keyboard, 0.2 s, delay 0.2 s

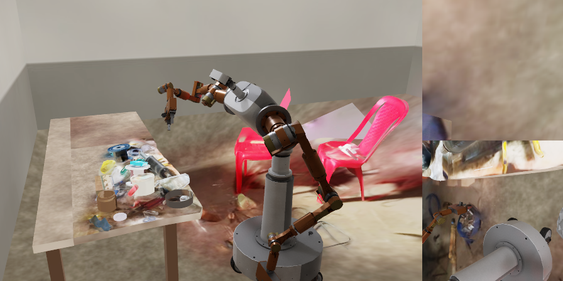R -247 689 2159, 6 71 -70, -30 68 67, 81. L 251 1314 1408, -15 99 -4, -32 -1 95, 84. Camera 884, 0 34 94, 100 0 0

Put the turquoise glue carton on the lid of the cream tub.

R> a15 r4 s48 i3 e3 l1 x7 L> a2
